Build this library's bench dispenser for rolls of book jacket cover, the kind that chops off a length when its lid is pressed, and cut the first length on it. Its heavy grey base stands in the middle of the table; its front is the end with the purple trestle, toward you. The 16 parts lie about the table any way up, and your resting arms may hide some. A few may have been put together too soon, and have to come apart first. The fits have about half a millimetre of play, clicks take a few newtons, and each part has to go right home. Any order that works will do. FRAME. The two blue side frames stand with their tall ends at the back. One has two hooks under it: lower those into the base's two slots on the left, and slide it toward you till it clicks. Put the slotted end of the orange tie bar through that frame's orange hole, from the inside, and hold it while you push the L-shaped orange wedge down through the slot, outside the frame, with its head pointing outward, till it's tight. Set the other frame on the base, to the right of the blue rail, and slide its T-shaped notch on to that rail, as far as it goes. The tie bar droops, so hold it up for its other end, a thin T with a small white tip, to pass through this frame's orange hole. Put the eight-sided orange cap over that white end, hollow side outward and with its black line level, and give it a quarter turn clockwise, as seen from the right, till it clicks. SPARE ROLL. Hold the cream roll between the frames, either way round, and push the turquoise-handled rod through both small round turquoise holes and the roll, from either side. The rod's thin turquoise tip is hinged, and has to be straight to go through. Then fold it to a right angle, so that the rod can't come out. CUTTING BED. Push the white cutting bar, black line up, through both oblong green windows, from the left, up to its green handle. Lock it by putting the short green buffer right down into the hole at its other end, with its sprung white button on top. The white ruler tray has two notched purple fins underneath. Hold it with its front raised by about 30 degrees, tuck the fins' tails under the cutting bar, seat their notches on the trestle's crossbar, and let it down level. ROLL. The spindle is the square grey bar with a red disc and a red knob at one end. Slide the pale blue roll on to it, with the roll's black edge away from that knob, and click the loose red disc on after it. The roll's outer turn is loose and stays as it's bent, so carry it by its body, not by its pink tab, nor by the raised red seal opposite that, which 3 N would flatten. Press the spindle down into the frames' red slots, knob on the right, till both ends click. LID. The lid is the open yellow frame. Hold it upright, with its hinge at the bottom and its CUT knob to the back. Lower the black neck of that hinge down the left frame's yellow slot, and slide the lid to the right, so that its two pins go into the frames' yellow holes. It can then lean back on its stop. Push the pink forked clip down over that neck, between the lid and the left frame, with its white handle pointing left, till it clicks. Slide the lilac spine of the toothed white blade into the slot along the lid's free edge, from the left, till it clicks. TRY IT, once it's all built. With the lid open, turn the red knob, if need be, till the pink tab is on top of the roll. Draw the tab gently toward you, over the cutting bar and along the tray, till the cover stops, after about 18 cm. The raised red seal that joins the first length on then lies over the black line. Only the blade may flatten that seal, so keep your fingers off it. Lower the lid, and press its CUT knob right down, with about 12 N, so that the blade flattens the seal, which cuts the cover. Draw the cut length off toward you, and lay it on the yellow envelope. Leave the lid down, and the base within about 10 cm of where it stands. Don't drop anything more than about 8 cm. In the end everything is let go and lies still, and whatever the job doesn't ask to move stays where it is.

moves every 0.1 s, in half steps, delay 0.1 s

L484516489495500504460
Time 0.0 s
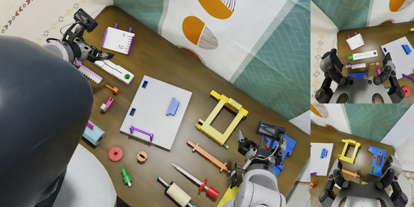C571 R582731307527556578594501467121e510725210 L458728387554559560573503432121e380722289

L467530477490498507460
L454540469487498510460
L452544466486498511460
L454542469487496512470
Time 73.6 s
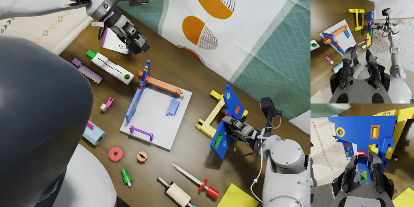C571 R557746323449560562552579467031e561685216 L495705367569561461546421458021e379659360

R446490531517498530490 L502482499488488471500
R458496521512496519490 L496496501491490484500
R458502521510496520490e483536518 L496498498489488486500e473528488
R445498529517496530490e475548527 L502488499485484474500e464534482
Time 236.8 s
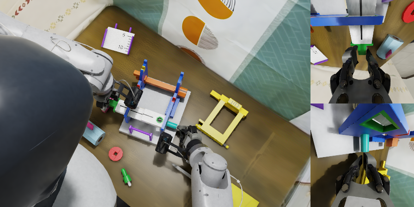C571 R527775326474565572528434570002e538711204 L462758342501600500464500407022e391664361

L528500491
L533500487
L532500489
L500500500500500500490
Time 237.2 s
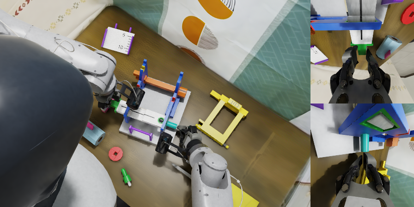C571 R527775326474565572528434570002e538711204 L465758342501600500464500407022e393665361

L500500500500500500490
hold
hold
hold
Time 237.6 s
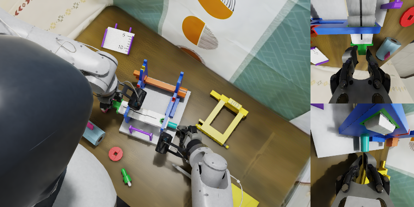C571 R527775326474565572528434570002e538711204 L465758341501600500464500407022e394665361

hold
L497500502
L494502505
L492502503
L495500504
L495500504
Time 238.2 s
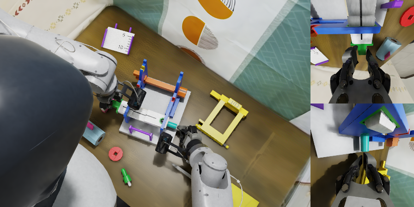C571 R527775326474565572528434570002e538711204 L465758342501600499464500407022e393665361

L495500504
L497500502
L497500502
L497500502
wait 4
L503502500
L506502498502500499490
L509502498
L510500497
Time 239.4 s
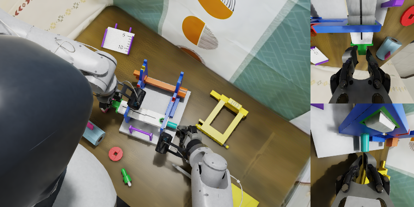C571 R527775326474565572528434570002e538711204 L464758342501600500464500407022e394665361

L512500496
L515502496
L514502495e513490500
L514500495e510490503
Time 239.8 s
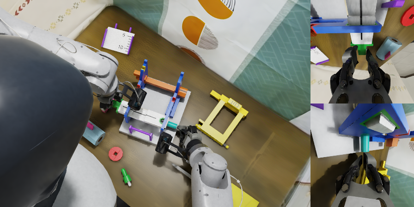C571 R527775326474565572528434570002e538711204 L465758342500600501464500407022e395665361

L512500496
L512502496
L512502496
L512500496
L512500496
L512500496
L512500496
L512500496
L512500496
L512502496
L512502496
L508500497501500494490
L503500500504500495490
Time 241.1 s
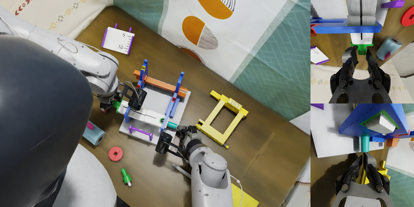C571 R527775326474565572528434570002e538711204 L465758342500600501464501407022e395664361

L502500499
L503502498
L505504496
L505504496
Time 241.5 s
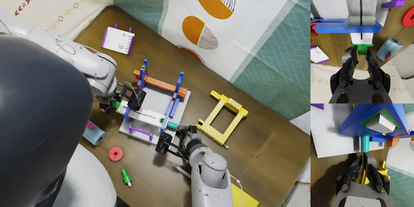C571 R527775326474565572528434570002e538711204 L465758342501600502464503407022e395663361

L506504498
L506506498
L507504500
L507504500e508490501
L507502500e508490501
L507500500
L509502498
L508502497
